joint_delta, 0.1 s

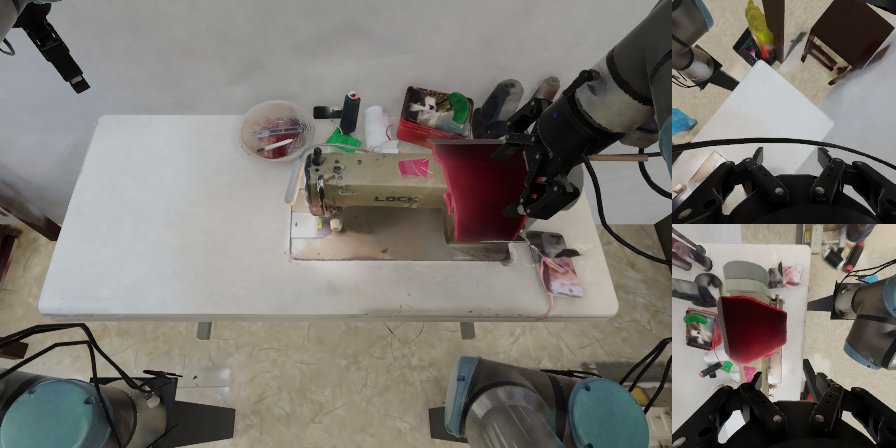R joints 78 -119 110 -77 -75 -103, 301 -237 346, 0 26 -97, -100 0 0, 86. L joints 81 -88 88 -89 -90 42, 520 429 333, 0 0 -100, 77 64 0, 87. Camera 2 5 853, 43 -1 -90, 0 -100 1

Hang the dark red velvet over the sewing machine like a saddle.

R511506484507500511501 L500500500500500500501
